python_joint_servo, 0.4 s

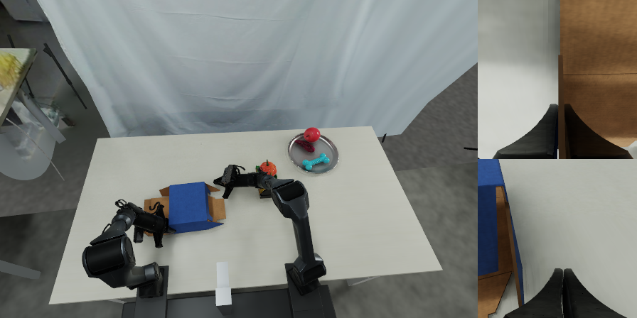R joints -5 130 -71 -78 -45 41, 401 48 48, 23 84 -50, 97 -26 0, 0. L joints 12 84 -28 -37 54 -55, 180 221 53, 3 -50 -87, 99 11 -3, 3. Camera -149 -11 1054, 56 -4 -83, -3 -100 3
right.servo_j([-0.081, 2.269, -1.233, -1.355, -0.790, 0.716])
right.gripper.move(0.000)
left.servo_j([0.207, 1.460, -0.490, -0.643, 0.945, -0.952])
left.gripper.move(0.003)

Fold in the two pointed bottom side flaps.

right.servo_j([0.071, 2.188, -1.006, -1.076, -0.776, 0.489])
left.servo_j([0.210, 1.460, -0.488, -0.642, 0.946, -0.953])
left.gripper.move(0.000)
